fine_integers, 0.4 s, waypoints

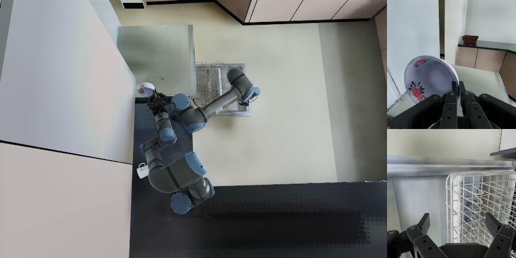R -478 -549 324, 47 -2 -88, 88 3 47, 87. L 146 -351 1131, 27 -94 -22, -95 -29 6, 6. Camera -76 141 2418, 0 -20 -98, -100 2 0
-47838,-54948,32374,19165,19552,4562,8736,14596,-35098,113061,16253,-11468,12408,604

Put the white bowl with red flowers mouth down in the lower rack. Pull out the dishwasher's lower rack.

-47794,-54911,32358,19067,19455,4588,8739,8884,-37204,116499,14410,-9394,11310,0
